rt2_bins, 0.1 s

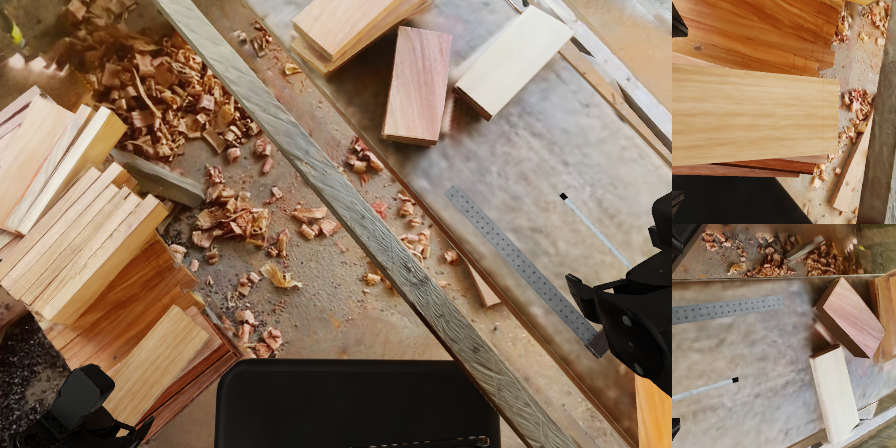R 276 -302 405, 53 22 -82, 37 -93 0, 105. L 189 336 131, 34 -37 -87, -74 -68 0, 105. Camera 191 18 1119, 22 -3 -98, -12 -99 0

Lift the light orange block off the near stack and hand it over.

0 128 128 128 128 128 128 0 128 128 128 128 128 128 99
